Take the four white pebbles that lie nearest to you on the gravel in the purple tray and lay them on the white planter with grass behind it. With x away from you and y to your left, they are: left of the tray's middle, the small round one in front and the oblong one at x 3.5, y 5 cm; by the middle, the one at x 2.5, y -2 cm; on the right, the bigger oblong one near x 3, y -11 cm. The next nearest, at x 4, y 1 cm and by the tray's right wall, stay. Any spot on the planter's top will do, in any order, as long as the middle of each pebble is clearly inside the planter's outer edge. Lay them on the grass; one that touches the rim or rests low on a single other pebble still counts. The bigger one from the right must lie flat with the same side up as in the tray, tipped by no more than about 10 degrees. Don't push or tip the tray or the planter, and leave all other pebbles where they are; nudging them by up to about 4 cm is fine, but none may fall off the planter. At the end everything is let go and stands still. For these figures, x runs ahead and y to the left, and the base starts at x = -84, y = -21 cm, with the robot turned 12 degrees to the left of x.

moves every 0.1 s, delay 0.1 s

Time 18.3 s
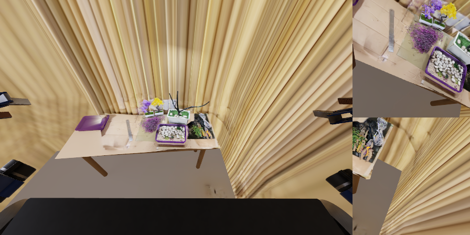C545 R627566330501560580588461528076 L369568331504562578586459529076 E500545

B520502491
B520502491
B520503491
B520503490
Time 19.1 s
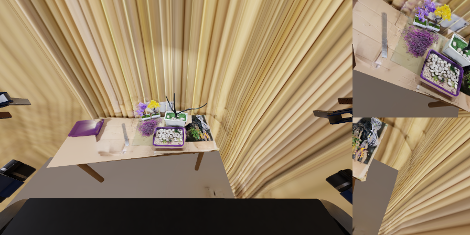C545 R626566333500560580588461529076 L368568330503562578586459530076 E500545

B519502491
B519502491
B519502491
B520502490
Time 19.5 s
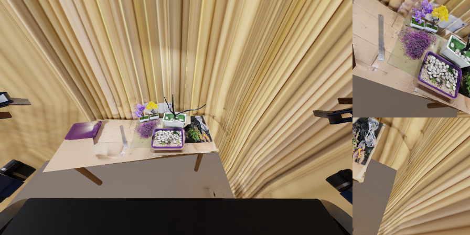C545 R628569330501560580588461528076 L370571330503562578586459529076 E500545

B520501490
B520501490
B520501491
B519501491
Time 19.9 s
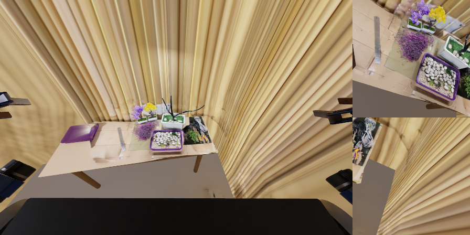C545 R628569324503560580589461526076 L370571331506562578587459527076 E500545

B519502491
B519502491
B519502491
B520501491
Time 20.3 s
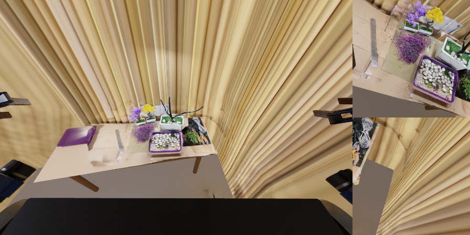C545 R628563329500560580588461529076 L369565328503562578586459529076 E500545

B520501490
B520501490
B520501490
B519502490
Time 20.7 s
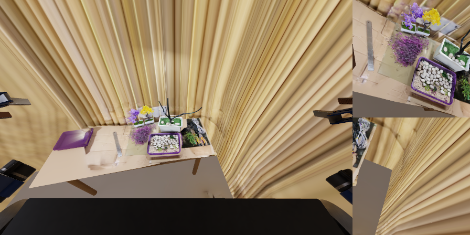C545 R627566331501560580588461528076 L369568331503562578586459529076 E500545

B519502491
B519502491
B519501491
B520501490
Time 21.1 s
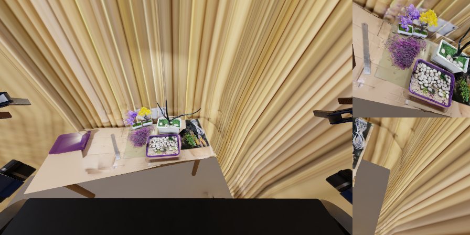C545 R625569327501560580588461528076 L367570327503562578586459529076 E500545

B520501490
B520501490
B520502490
B519502491
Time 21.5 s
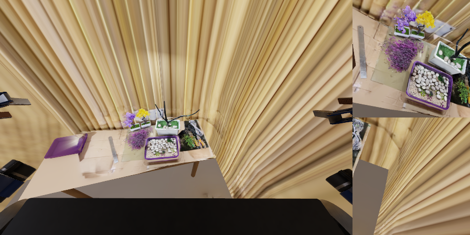C545 R629565326502560580588461527076 L371567330505562578587459528076 E500545

B519502491
B519502491
B519501491
B520501491
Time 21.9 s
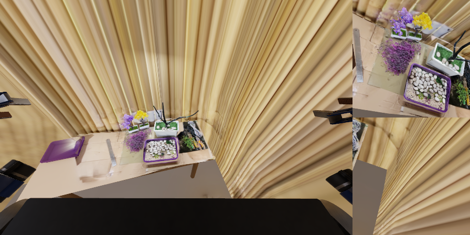C545 R630563335501560580588461528076 L372565335503562578586459529076 E500545

B520501490
B520502490
B520502490
B519502491
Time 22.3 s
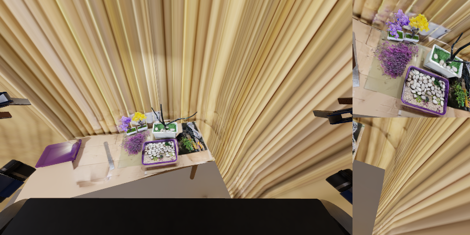C545 R630569332501560580588461528076 L371571333504562578586459529076 E500545

B519501491
B519501491
B519501491
B520502491
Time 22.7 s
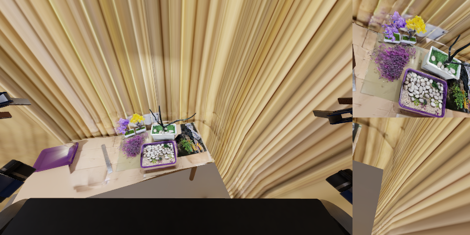C545 R626566330500560580588461529076 L367568328503562578586459529076 E500545

B520502490
B520502490
B520502490
B519502490
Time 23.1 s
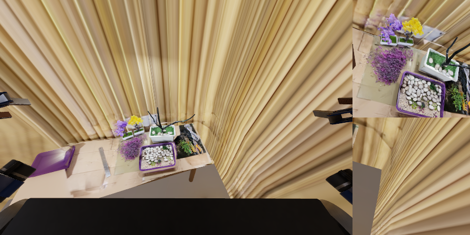C545 R625567331501560580588461528076 L367569332504562578586459529076 E500545

B519501491
B519501491
B520501491
B520502491
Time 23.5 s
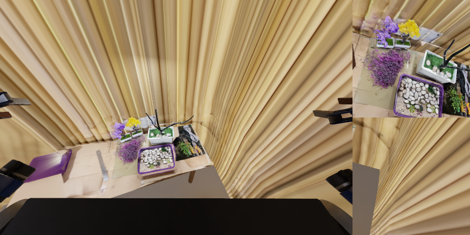C545 R629567330501560580588461528076 L370569331504562578586459529076 E500545

B520502490
B520502490
B519502490
B519502490
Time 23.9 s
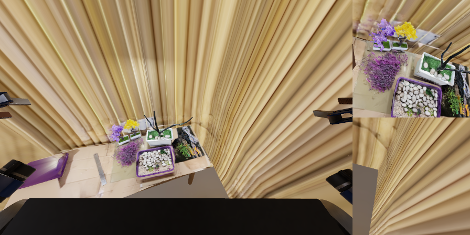C545 R628565331501560580588461528076 L370566331504562578586459529076 E500545

B519502491
B519501491
B520501491
B520501491
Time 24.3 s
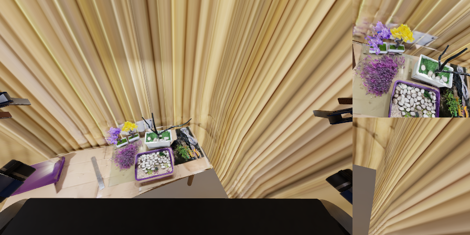C545 R627566331500560580588461529076 L369567329503562578586459530076 E500545

B520502490
B520502490
B520502490
B519502490
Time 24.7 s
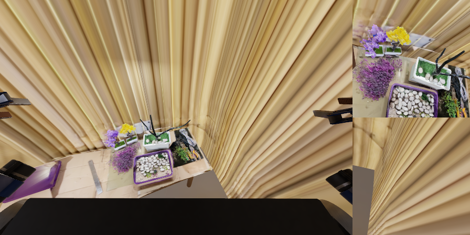C545 R629564329501560580588461528076 L371566329504562578586459529076 E500545

B519502491
B519502491
B519502491
B520502491
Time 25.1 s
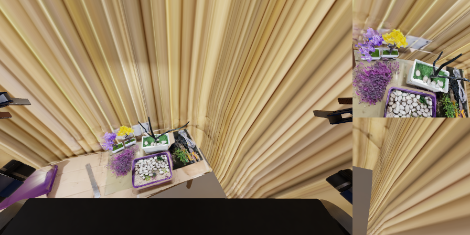C545 R627566328502560580588461527076 L369568332505562578587459528076 E500545

B520502491
B520501490
B520501490
B520501490
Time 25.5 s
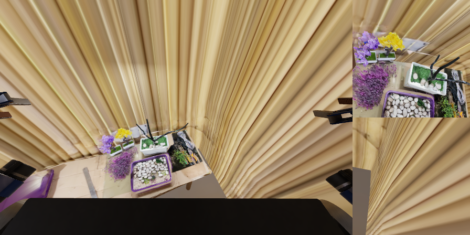C545 R625565329501560580588461528076 L367566329503562578586459529076 E500545

B519502491
B514502494
B509501496
B505500498
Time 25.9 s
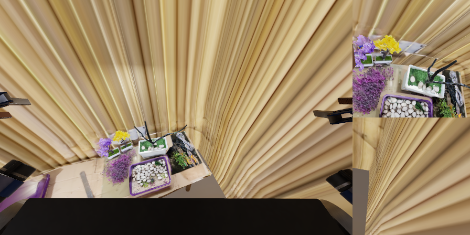C545 R625567329501560580588461528076 L367569328503562578586459529076 E500545

hold
hold
hold
R500506500 L507504498499499497500
R500513500 L513508496497497494500
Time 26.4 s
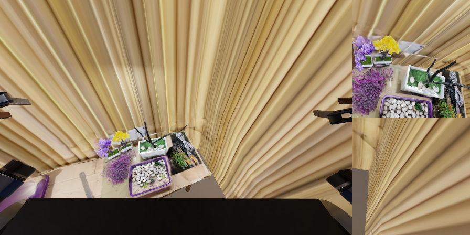C545 R625567329501560580588461529076 L367569328504562578585458530076 E500545

R499517500 L524516493494494488500
R499519500 L533522490491491484500
R499520500 L537532487489488480500
R499519500 L539542484486485478500
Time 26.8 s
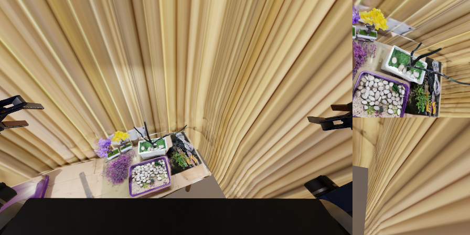C545 R625575328501561579588461529076 L379576325509568573570443544076 E500545

R500521500 L538544484485483479500
R500521500 L534544484484482480500
R500521500 L531543484484480481500
R500520500 L528542485484479483500
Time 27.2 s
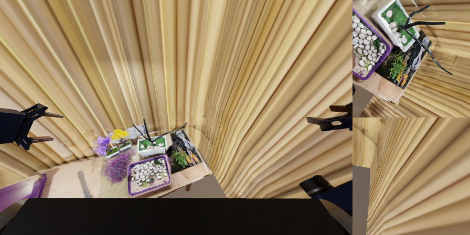C545 R626575329501560580588462528076 L396585320516578560531438572076 E500545

R500521499 L525541485483478486500
R499520500 L523540486483477487500
R500520501 L520538488485478490500
R500521500 L517537489485477492500
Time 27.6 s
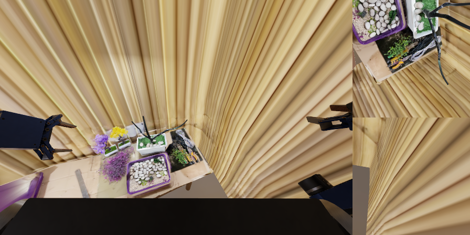C544 R627575332500560580588462529076 L408594313516587546486456589076 E500545

R500521500 L518535491487478493500
R500521500 L517533493488477494500
R500521499 L518530497489477496500
R500520500 L518529499490478497500
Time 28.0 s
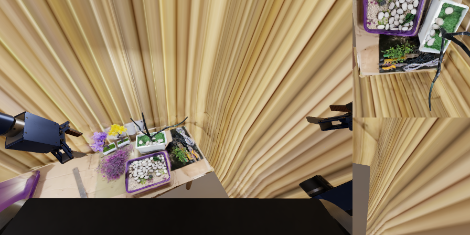C545 R625576331500560580588462529076 L414600310512593534448477582076 E500545

R500520501 L520528501491478498500
R500521500 L522526503493477498500
R500521500 L524526503494477499500
R500521500 L525525504494478499500
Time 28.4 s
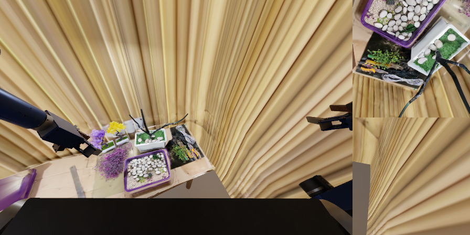C545 R627573337500560580588461529076 L425600317506597525420489559076 E500545

R500521500 L528525506494478499500
R500521499 L528524505494476499500
R500520500 L529523506494476499500
R500520501 L529522506493476499500
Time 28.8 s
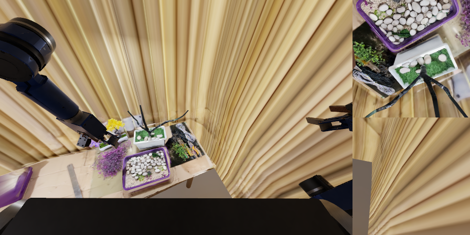C545 R627575330500560580588462529076 L437602314501598518403496525076 E500545

R500521500 L527520506492476499500
R500521499 L525519506491477499500
R500520500 L520519506492481498500
R500520501 L515519505494485498500
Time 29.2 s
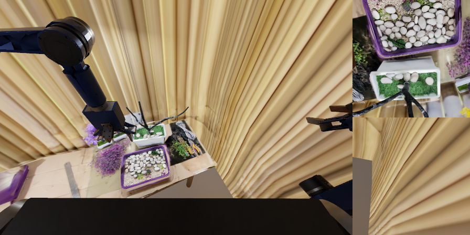C545 R626577325500560580588462529076 L448603312499600506401499489076 E500545

R500517500 L507515503496491499500
R500513500 L503511502498496500500
R500507500 L501506501
R500502500 L500503500
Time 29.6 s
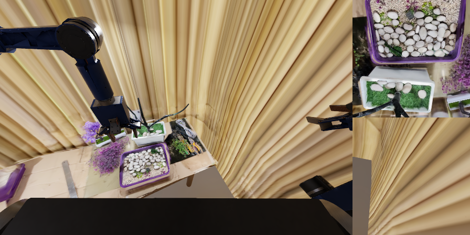C544 R626573329501560580588461528076 L450599318500600501403500477076 E500545

hold
hold
hold
L499505500500500500460
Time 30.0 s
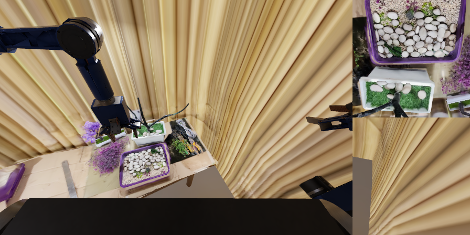C544 R623574330500560580588462529076 L447600318500600500403500477076 E500545

L498509500500500500460
L493526501500500500466
L489542502500500500485
L485555501
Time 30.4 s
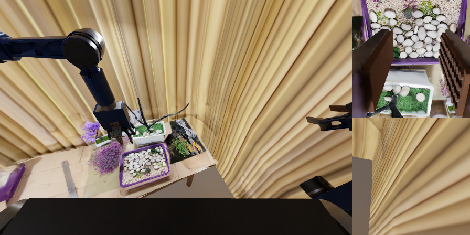C544 R623574330500560580588462529076 L445608319500600501403500477031 E500545

L483564501
L482566500499498500500
L483565499
L484566499499498501500
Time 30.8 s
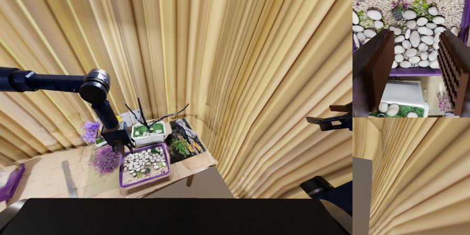C544 R623574330500560580588462529076 L439635321500600501403500475030 E500545

L484566499499497501500
L485567498
L487567498499498500500
L489567497
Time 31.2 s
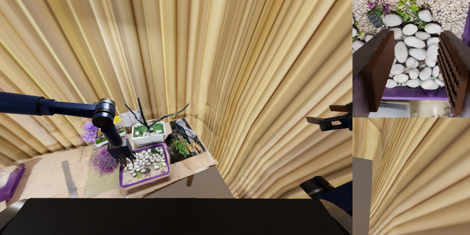C544 R623574330500560580588462529076 L433663321500600501404500473030 E500545

L489568497
L493559497
L495551497
L499532499
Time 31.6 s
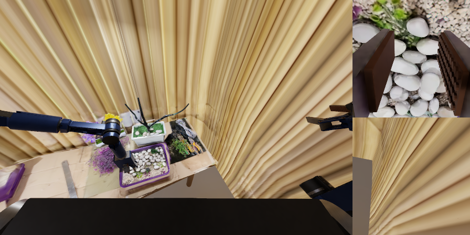C544 R623574330500560580588462529076 L430689322500600501404500471030 E500545

L500516497
L500507499
hold
hold
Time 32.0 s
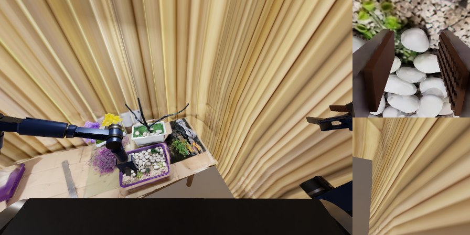C544 R623574330500560580588462529076 L429696321500600500404500471030 E500545

hold
L500501501
L500502501
L500503500
L501503500
L500503500
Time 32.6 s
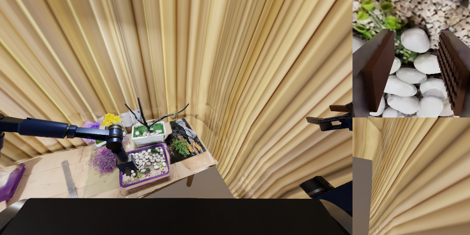C544 R623574330500560580588462529076 L430697321500600500404500471030 E500545

L500503500
L500503500
L500502500
L500502500
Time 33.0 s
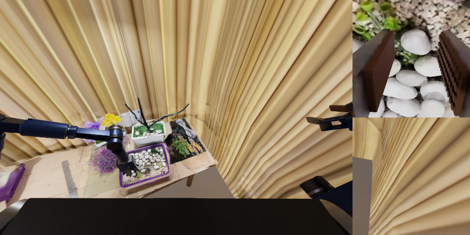C544 R623574330500560580588462529076 L430698321500600500404500471030 E500545

L501503501
L501503501
L500503500
L500502500
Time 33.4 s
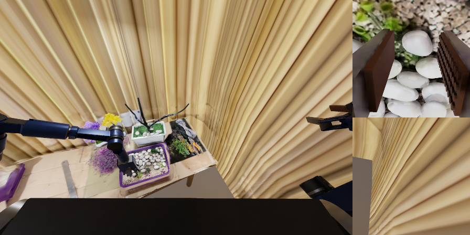C544 R623574330500560580588462529076 L430699321500600500404500471030 E500545

L500502500
L500503500
L500503500
L500503500
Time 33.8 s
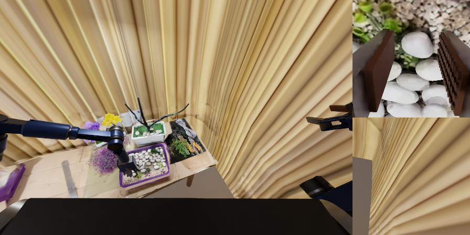C544 R623574330500560580588462529076 L430700321500600500404500471030 E500545

L500503500
L500502500
hold
L500502500
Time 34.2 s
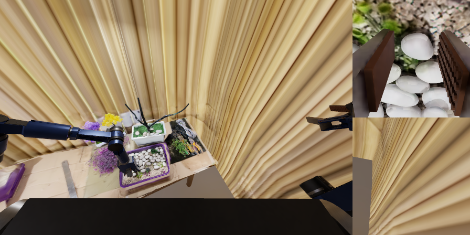C544 R623574330500560580588462529076 L430700321500600500404500471030 E500545

L500502500
hold
L500502500
L500502500
L500502500
L500502500
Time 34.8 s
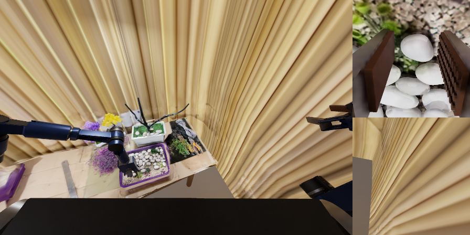C544 R623574330500560580588462529076 L430701321500600500404500471030 E500545

L500502500
L500502500
L500503500
L500502500
L500502500
L500502500
L500502500
L500502500
L500502500
L500502500
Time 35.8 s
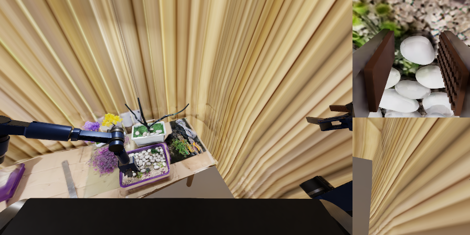C544 R623574330500560580588462529076 L430702322500600500404500471030 E500545

L500500500
hold
hold
hold
L500499500
L500498500
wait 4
L500500500500500500486
L500499500500500500486
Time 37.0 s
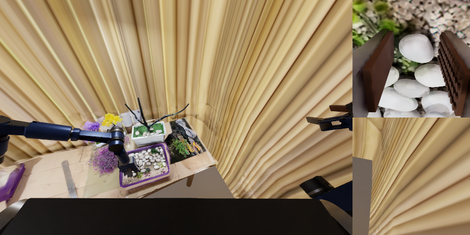C544 R623574330500560580588462529076 L429702322500600500404500471028 E500545

L500500500500500500490
L500501499500500500494
L500496500500500500494
L500493501500500500494
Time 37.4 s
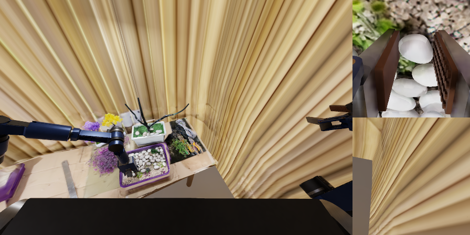C544 R623574330500560580588462529076 L429702322499600500404499471023 E500545

L499480505501502500504
L498467508501503499500
L496462521504514497500
L494460532506524496500
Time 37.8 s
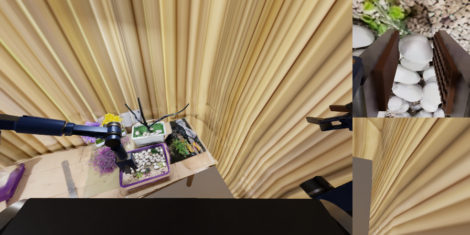C544 R623574330500560580588462529076 L429692324501600501402501478023 E500545

L491467541509533495500
L490473546511541493500
L489480542510539493500
L489486539510537494500
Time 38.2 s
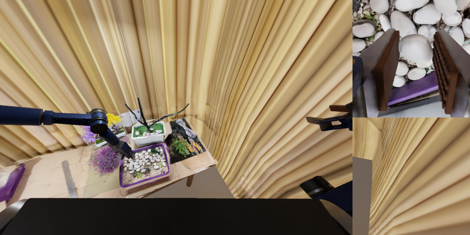C544 R623574330500560580588462529076 L427678341514598510407510535023 E500545

L492490535509534494500
L491492533508531494500
L492494533507530495500
L493495534507529495500
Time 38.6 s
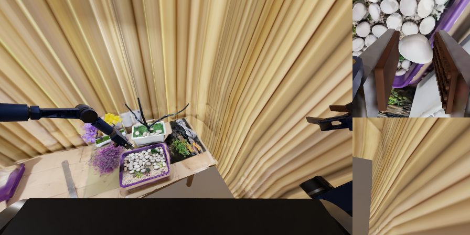C544 R623574330500560580588462529076 L424673356531594511442509581023 E500545

L494495540507530494500
L494496546508531494500
L499501550506522495500
L505506550503513497500
